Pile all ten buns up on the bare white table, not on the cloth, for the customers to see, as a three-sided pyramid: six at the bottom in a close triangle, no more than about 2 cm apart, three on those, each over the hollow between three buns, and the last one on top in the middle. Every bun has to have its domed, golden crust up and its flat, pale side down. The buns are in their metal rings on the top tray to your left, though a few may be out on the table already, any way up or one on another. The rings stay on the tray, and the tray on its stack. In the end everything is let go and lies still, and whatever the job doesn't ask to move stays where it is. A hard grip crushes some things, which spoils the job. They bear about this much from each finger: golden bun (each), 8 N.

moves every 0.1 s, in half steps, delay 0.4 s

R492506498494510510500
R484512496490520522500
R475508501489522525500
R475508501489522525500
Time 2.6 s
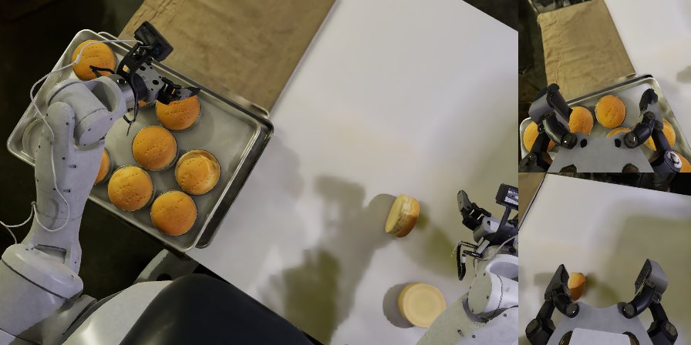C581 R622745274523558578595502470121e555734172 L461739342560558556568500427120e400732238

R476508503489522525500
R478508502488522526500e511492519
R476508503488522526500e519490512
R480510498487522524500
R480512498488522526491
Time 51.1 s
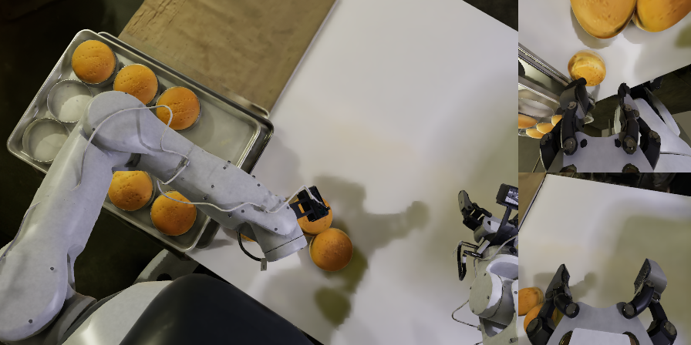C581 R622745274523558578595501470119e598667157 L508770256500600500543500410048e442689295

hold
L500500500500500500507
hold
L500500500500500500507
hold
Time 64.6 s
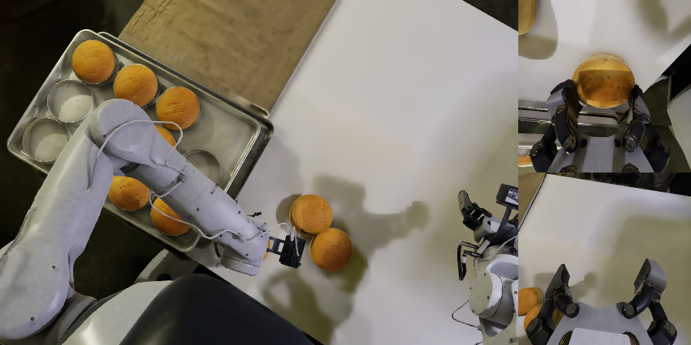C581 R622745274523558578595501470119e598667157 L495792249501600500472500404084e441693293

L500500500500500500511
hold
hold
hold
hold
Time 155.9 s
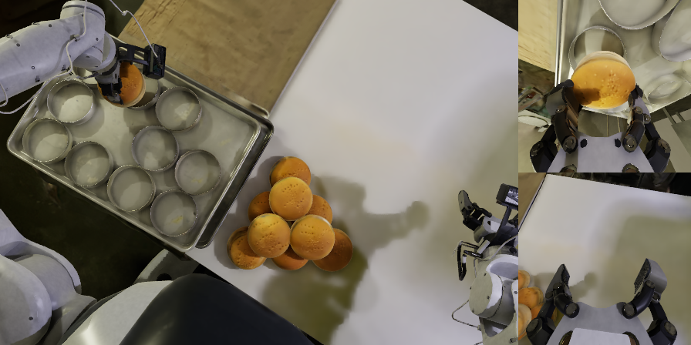C581 R622745274523558578595501470119e598667157 L424763339499600500498500400084e381657289

L560494457
L560496457
L561496454e516508511
L557498452e518512510
L559500451
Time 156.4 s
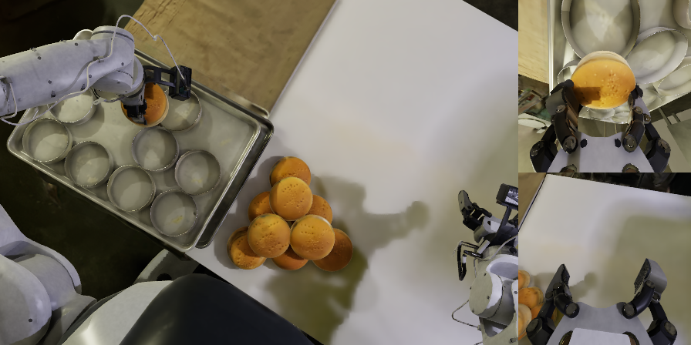C581 R622745274523558578595501470119e598667157 L438763327499600500498500400084e384657290

L559500451
L557500452
L557500452
L557498452
L557498452e535514516
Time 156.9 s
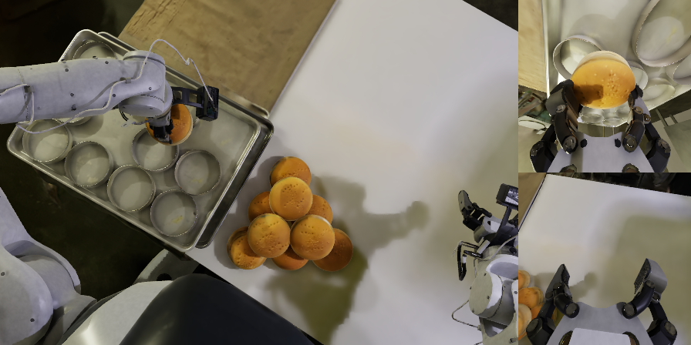C581 R622745274523558578595501470119e598667157 L451762317500600500498500400084e389658293

L557498452e537518515
L559500451
L559500451
L557500452
L557500452
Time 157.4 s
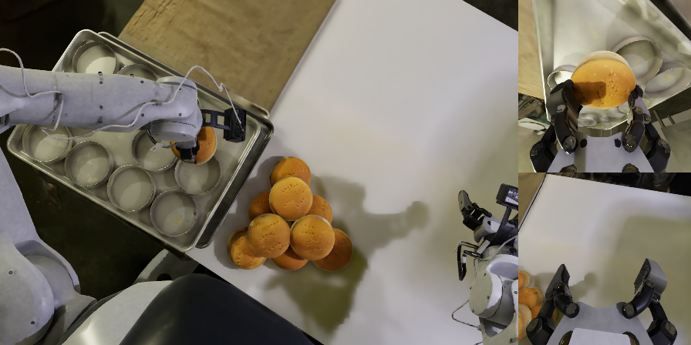C581 R622745274523558578595501470119e598667157 L467762304499600500498500400084e400659298

L557498452
L557498452e551524507
L557500454e550526505
L557500452
L557500452
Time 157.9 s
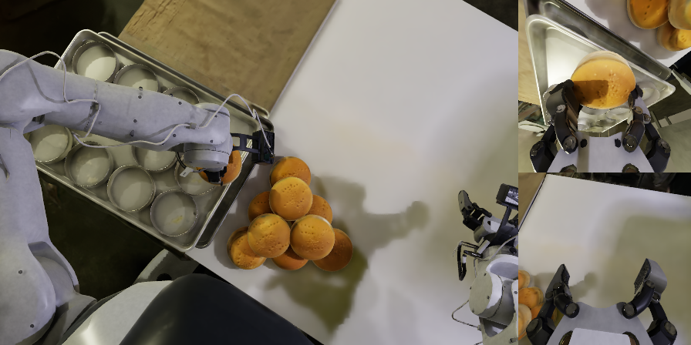C581 R622745274523558578595501470119e598667157 L481762292499600500498500400084e413662301

L558498453
L557498452
L558498453
L557500452
L558500453
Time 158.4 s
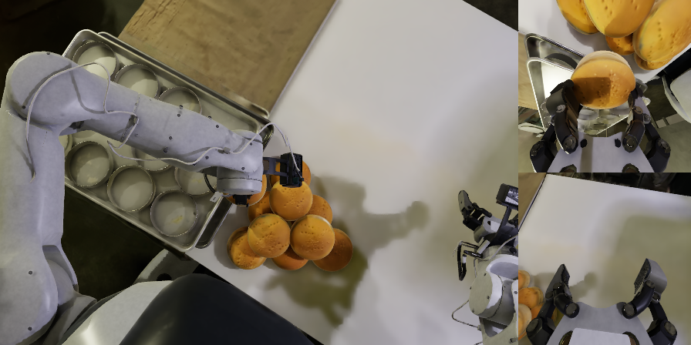C581 R622745274523558578595501470119e598667157 L495762281499600500498500400084e428666302

L556500453
L535498472
L528500476
L532502476
L534502471
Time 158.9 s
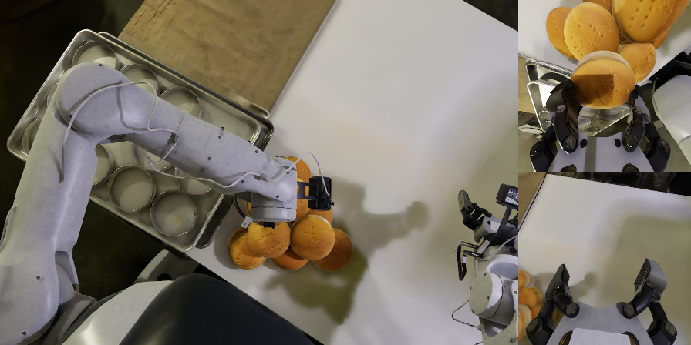C581 R622745274523558578595501470119e598667157 L508762270499600500497500400084e441669299

L521502480
L515506486
L513510487
L512512488
L511512491e516496492
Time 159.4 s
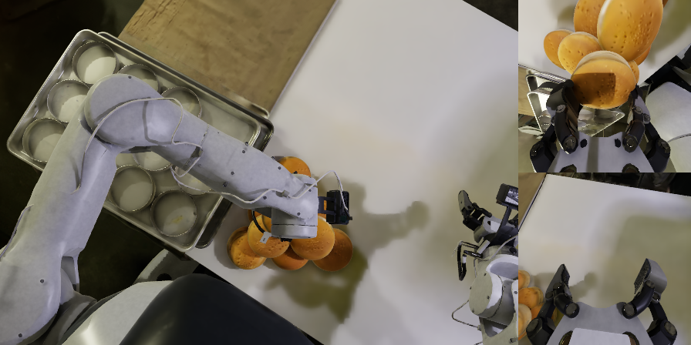C581 R622745274523558578595501470119e598667157 L516762264500600500497500400084e450671296

L510510494e515492494
L507504500
L504504500
L504508500
L505510497
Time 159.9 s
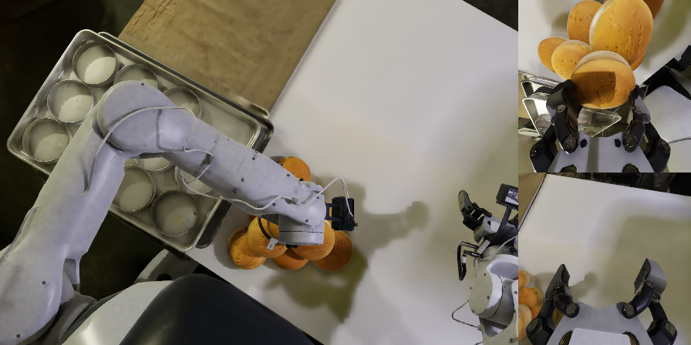C581 R622745274523558578595501470119e598667157 L519765261499600499497499400084e454672294

L503508498500500500516
L502502499500500500516
L500500500500500500511
hold
hold
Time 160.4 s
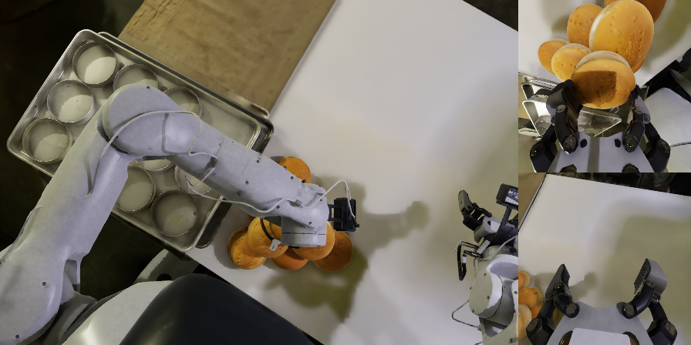C581 R622745274523558578595501470119e598667157 L520766261499600500497500400089e456672293

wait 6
L498472501
L495444503
L482438517501500497520
L465448528501500497520
L451464534500500500513
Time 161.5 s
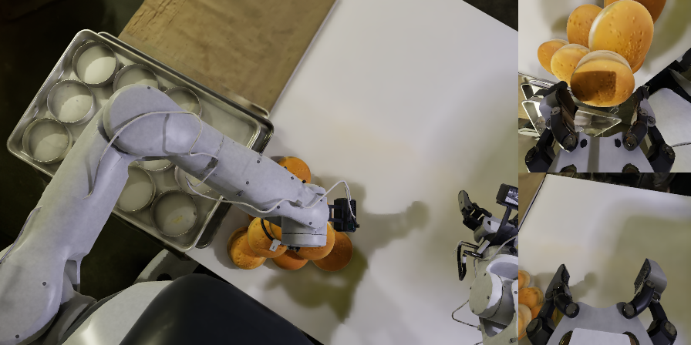C581 R622745274523558578595501470119e598667157 L519766260499600500497500400100e455671294

L447472536
L442478539
L440482540
L442482539
L443482537
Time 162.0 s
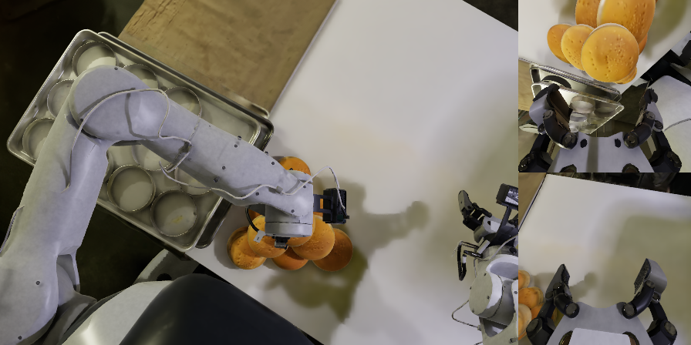C581 R622745274523558578595501470119e598667157 L510754266500600499497499400120e444664298

L465488523e463474504
L468490521e468474501
L466488525
L466488525
L480490517
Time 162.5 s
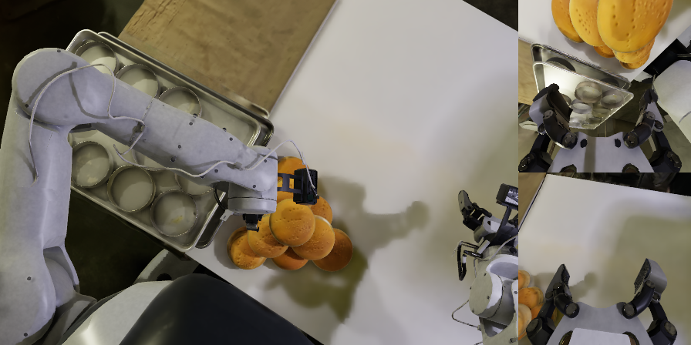C581 R622745274523558578595501470119e598667157 L498750274500600499497499400120e430659302

L482492513
L482494513
L482494513
L486494511
L487496510e489482497
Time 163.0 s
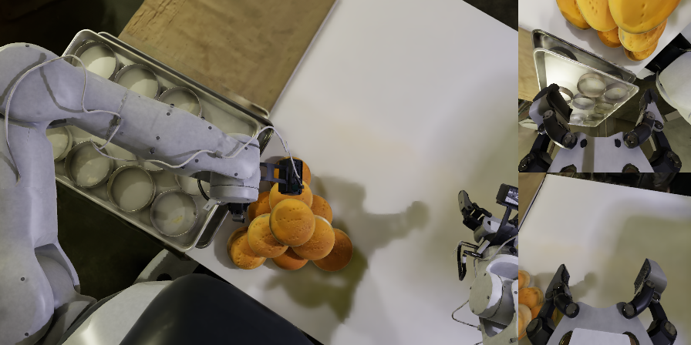C581 R622745274523558578595501470119e598667157 L491748278500600499497499400120e422656302

L491496508e495480496
L492496510
L492496510
L491496508
L494496506
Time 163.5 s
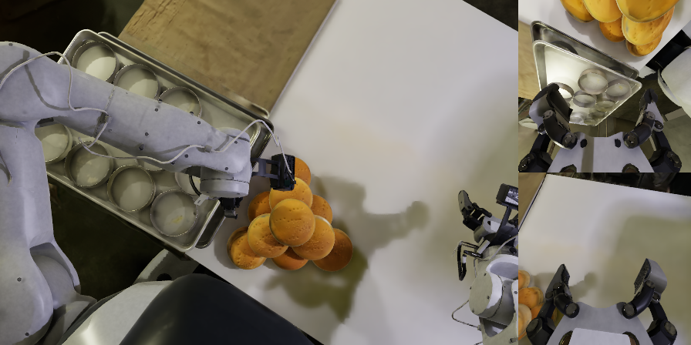C581 R622745274523558578595501470119e598667157 L487747280499600499497499400120e418654301

L498498504
hold
hold
hold
hold
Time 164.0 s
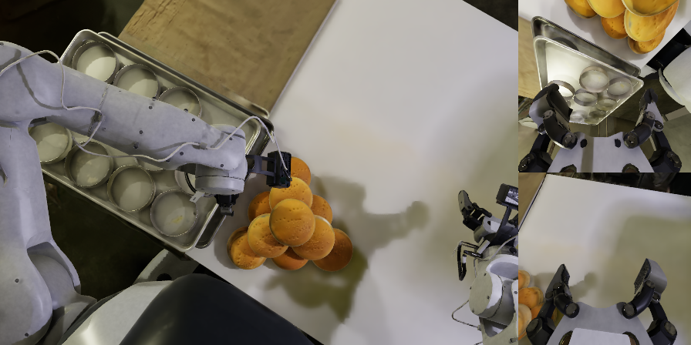C581 R622745274523558578595501470119e598667157 L486747281500600499497499400120e417652301

hold
hold
hold
hold
hold
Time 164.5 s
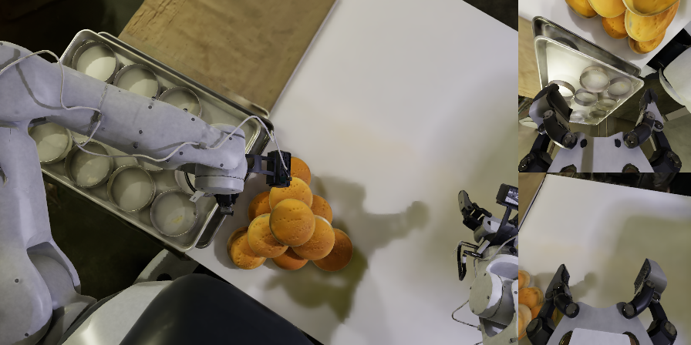C581 R622745274523558578595501470119e598667157 L486747281500600499497499400120e416652301

hold
hold
hold
hold
hold
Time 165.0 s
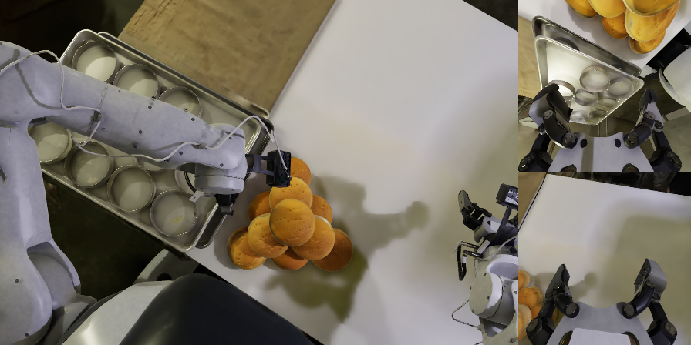C581 R622745274523558578595501470119e598667157 L486747281500600499497499400120e416652301

done
